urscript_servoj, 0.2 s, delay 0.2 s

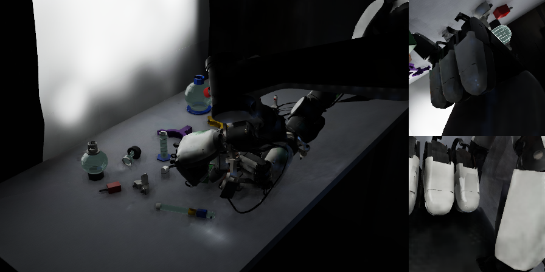R joints -47 -94 75 -72 30 -107, 372 115 24, 57 30 -76, 51 -86 4, 17, tips 44 95 67, 45 51 72, 27 74 5, 40 74 -9, 51 73 -27. L joints 45 -75 52 -91 -82 103, 409 169 27, 44 -60 -67, 81 59 0, 20, tips 36 -95 68, 35 -49 70, 12 -75 5, 24 -76 -10, 38 -77 -26. Camera -248 942 737, 56 -66 -51, -76 -65 0
servoj([-0.8189, -1.6451, 1.3107, -1.2618, 0.5245, -1.8633]) # right
rq_move(209) # right
set_thumb([0.044, 0.095, 0.067]) # right
set_index([0.045, 0.051, 0.072]) # right
set_middle([0.027, 0.074, 0.005]) # right
set_ring([0.040, 0.074, -0.009]) # right
set_little([0.051, 0.073, -0.027]) # right
servoj([0.7933, -1.3040, 0.9086, -1.5830, -1.4375, 1.7968]) # left
rq_move(202) # left
set_thumb([0.036, -0.095, 0.068]) # left
set_index([0.035, -0.049, 0.070]) # left
set_middle([0.012, -0.075, 0.005]) # left
set_ring([0.024, -0.076, -0.010]) # left
set_little([0.038, -0.077, -0.026]) # left

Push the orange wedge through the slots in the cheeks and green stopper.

servoj([-0.8299, -1.6329, 1.2933, -1.2375, 0.5093, -1.8937]) # right
rq_move(155) # right
set_thumb([0.044, 0.100, 0.068]) # right
set_index([0.046, 0.046, 0.074]) # right
servoj([0.7870, -1.3019, 0.9045, -1.5938, -1.4134, 1.8035]) # left
rq_move(255) # left
set_thumb([0.036, -0.096, 0.068]) # left
set_index([0.035, -0.048, 0.070]) # left
